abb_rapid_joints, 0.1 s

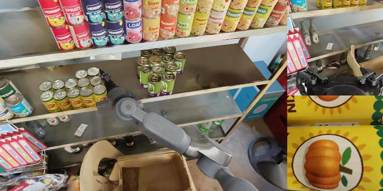R joints -3 92 -23 71 -59 -32 -28, 766 169 35, 94 32 -14, 13 5 99, 0. L joints 131 -51 -109 -122 -52 35 51, 296 445 -41, 73 -32 -60, -39 -92 2, 103. Camera 117 83 643, 60 -11 -79, -19 -98 0
T_ROB_R: MoveAbsJ [-3.4,91.6,-23.2,71.3,-58.5,-31.9,-27.8], vmax, fine, tool0;
T_ROB_R: g_MoveTo 0.0;
T_ROB_L: MoveAbsJ [131.4,-51.3,-109.4,-122.3,-51.9,34.6,51.4], vmax, fine, tool0;
T_ROB_L: g_MoveTo 103.2;

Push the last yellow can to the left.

T_ROB_R: MoveAbsJ [-3.3,91.8,-23.5,71.4,-58.4,-31.9,-27.8], vmax, fine, tool0;
